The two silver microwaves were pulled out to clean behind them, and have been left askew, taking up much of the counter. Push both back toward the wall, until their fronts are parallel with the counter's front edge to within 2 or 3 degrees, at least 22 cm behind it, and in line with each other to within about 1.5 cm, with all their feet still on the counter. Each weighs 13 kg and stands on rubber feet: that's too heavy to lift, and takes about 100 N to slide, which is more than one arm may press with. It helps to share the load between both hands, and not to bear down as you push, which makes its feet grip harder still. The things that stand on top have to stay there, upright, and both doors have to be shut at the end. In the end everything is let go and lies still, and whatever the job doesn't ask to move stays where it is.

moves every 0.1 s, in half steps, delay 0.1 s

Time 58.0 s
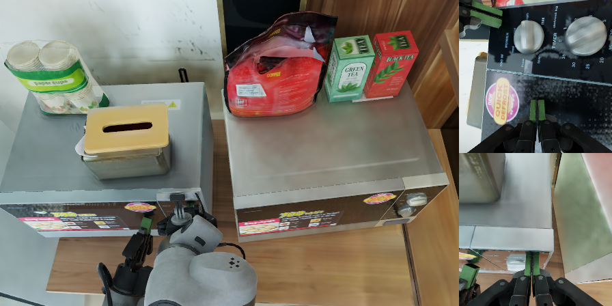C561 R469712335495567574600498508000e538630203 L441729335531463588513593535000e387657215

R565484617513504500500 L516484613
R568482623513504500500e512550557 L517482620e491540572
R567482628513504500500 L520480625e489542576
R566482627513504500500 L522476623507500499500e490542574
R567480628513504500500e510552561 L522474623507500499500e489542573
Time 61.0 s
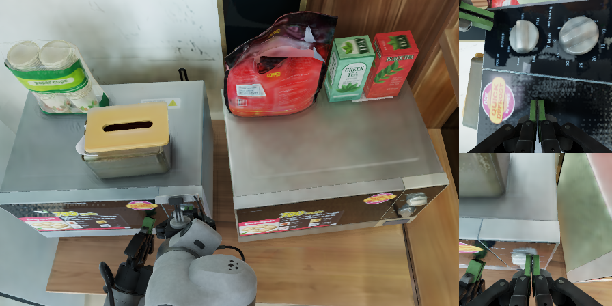C561 R468713333494566575600499509000e537629203 L441731336531464588512593534000e387657217

R492500525 L507478518507504499500
R503498536503500500500 L505472532507504499500
R516496549504502499500 L505468545510504500500
R525496560506502498500 L506464559510504500500
R528498567506502498500 L506458575512504498500
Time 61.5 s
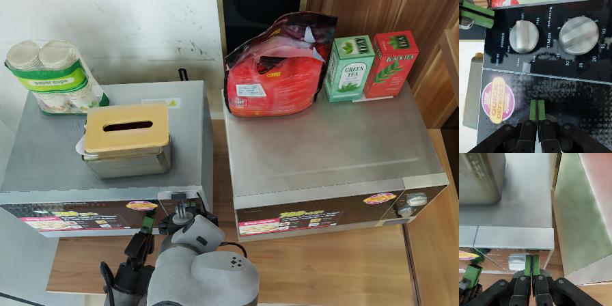C561 R470711336495565576600499508000e538629203 L441731336531464588512593534000e387657217

R527500568506502498500 L507456582512504498500e498516545
R534498575507504497500 L508454591512504498500
R539498581507504497500 L511452597512504498500
R544496587507504497500 L513452602512504498500
R547496593507502497500 L514452607512502498500
R545496597507502497500 L515452611512502498500
R543496602507502497500 L517452614513502497500
R545498605507502497500e508550558 L520452617513502497500e494532569
R545496610507502497500 L521452622513500497500
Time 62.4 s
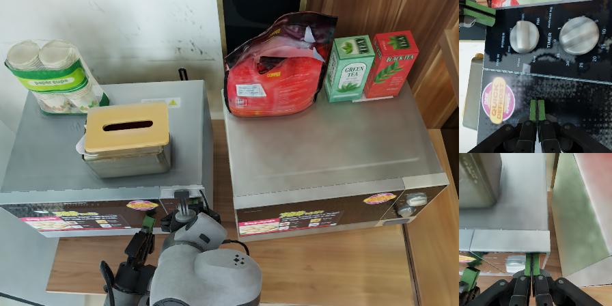C561 R471711337495565576600499507000e538630203 L442731336531464588512593534000e387657217

R548496615507500497500e510556564 L522452626513500497500e494534576
R543498611506500498500e510556564 L520452625513500497500
R544496613507500497500e510556564 L523448631514500499500e496534578
R500500500500500500500 L500500500500500500500
R500500500 L500500500
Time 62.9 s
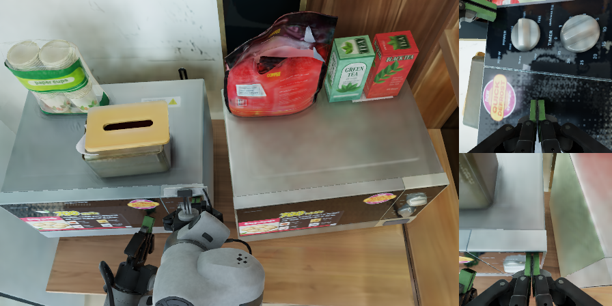C561 R472711337495565576600499507000e538629203 L441731336530464588512593533000e386657216

R503498507 L504498502
R503500507
R499500506 L502504499
R498500504 L502504499
R497500505 L502504499
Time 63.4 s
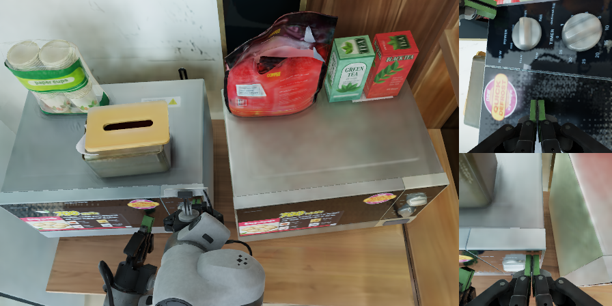C561 R473711337496565576600499506000e538629202 L441731336530464588512593534000e386657216

R481508495498494501500 L510502500
R465514485497490502500 L518498503502504499500
R465514492497490502500 L518498503
R474514500498492501500 L517498502
R485514510 L514498502
R487514516 L508500501
R487512518 L508500501
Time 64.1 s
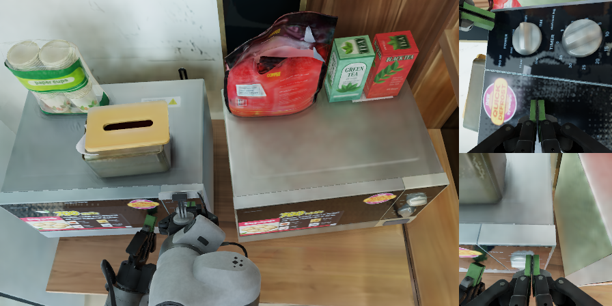C561 R470711335494565576600500509000e537629203 L443730336531464588513593534000e386657217

R488510520 L508500501
R485508522 L509500505
R485508522 L509500508
R499504537500498500500 L506496521
R508502548502500499500 L505492532503500500500
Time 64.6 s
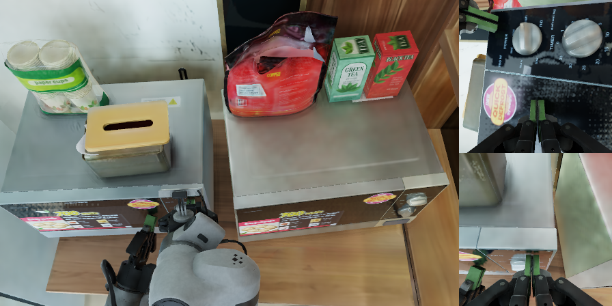C561 R469711337494565576600500508000e537630204 L443730336531463588513593534000e386658217

R519502559503502498500 L502488544
R529500574505502496500 L501484558506500501500
R535498582506504495500 L498482565
R543496592506504495500 L499480572506500501500
R546496599506504495500 L500478580506498501500
R548496605506504495500 L502478586507498499500
R552496610507504497500 L503478590507498499500
R553496614507504497500 L505478593507498499500
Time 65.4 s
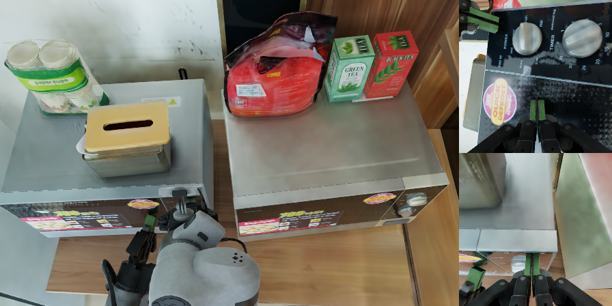C561 R469711337494565576600500508000e537630204 L443730337531463588513593534000e386658217

R558496620507504497500e509558562 L505478599507496499500
R555496623507504497500 L503478603506496498500
R554496628507504497500e507564569 L505478609506496498500e493532562
R552496632507502497500e508568573 L506478613504496499500
R557494641509502495500e509572575 L503478613504496499500
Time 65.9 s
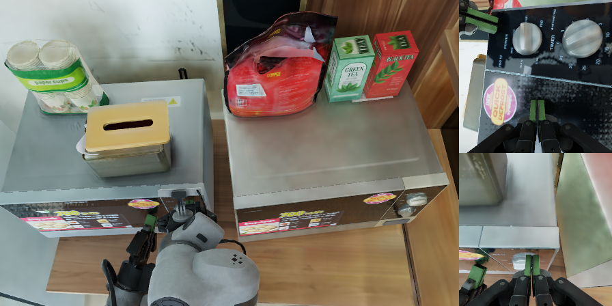C561 R469711336493565575600500509000e537630204 L443730337531463588513593534000e386658217

R561496643509504495500e510572577 L500478612504496499500
R500500500500500500500 L500500500500500500500
R500500500
R500498497
R504498502
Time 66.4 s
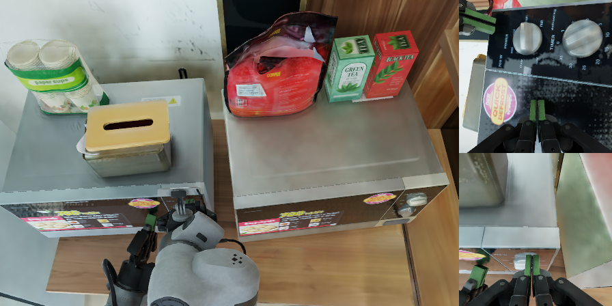C561 R469711337493565576600500508000e537630203 L443730337531463588514593534000e386658217

hold
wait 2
R513500523 L501494517503500500500
R521502545503500498500 L502488534
R529500559 L499484547504500502500
R530502566505500496500 L499482560
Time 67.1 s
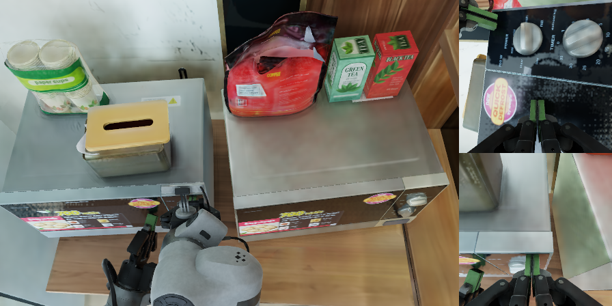C561 R471710338494565576600500507000e537630203 L443730337531463588514593534000e386658217

R537502575506502495500 L498480568506498501500
R543500583506502495500 L498476574506498501500
R547500591506502495500 L501476581506498501500
R546500596506502495500 L502476588506498501500
R546500602506502495500 L504476592506496501500
R548500608506502495500 L506476597506496501500
R549500612507502497500 L504476602507496499500
R553500617507502497500e507558563 L505474606507496499500e495530561
R552500620507502497500 L506476610507496499500
R556500627507502497500e511564571 L506474616507494499500e494534566
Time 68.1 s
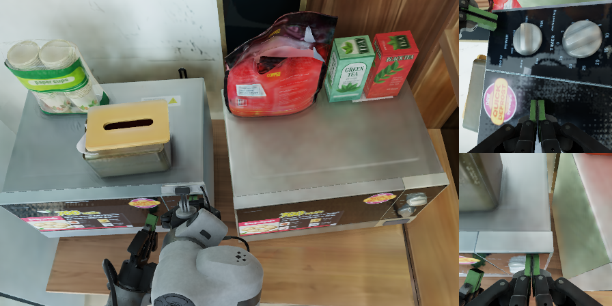C561 R471710338494565576600500508000e537630203 L443730337531463588514593534000e386659217

R555502630507500497500e510568574 L508474619507494499500
R558500633507500497500e512568575 L502472621507494499500e495534568
R559502632507500497500e512568575 L504474617506494501500
R558504630506500495500e510568574 L502470627507494499500e496532572
R558506630506500495500e512568575 L508472622506496501500
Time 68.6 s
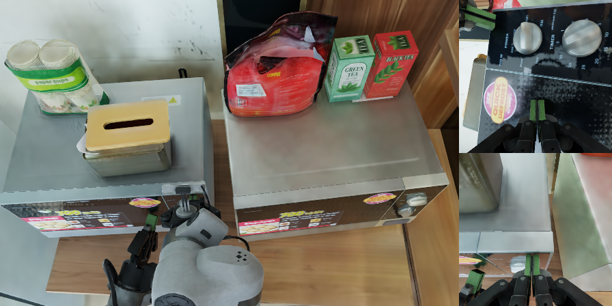C561 R471709339494564576600501507000e537630203 L444731337530463588514593534000e386659217

R556508627506500495500e512570575 L508470625506494501500e498530574
R554510626505500496500e512570575 L511472619506496501500
R500500500500500500500 L500500500500500500500
R500500500
L499496506
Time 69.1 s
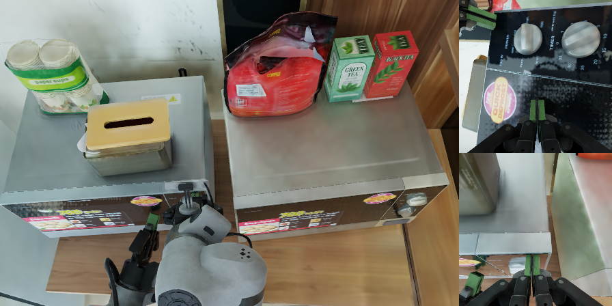C561 R472709340494564576600501507000e537630204 L444731338531463588514593534000e385660218

R507500505 L498498504
R504500505
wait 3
R493516491499496498500 L502498506
R485532478496492498500 L506496508500500503500
R485532484496492498500 L508496507
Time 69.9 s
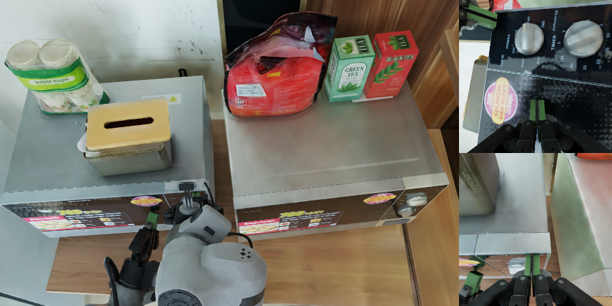C561 R472709340494564576600501507000e537630204 L444730338531462587514593535000e385660218

R488526494496494498500 L508500507
R492518506498494497500 L507502505
R492514512 L507502505
R491512515 L508502504
R493510516 L509502505
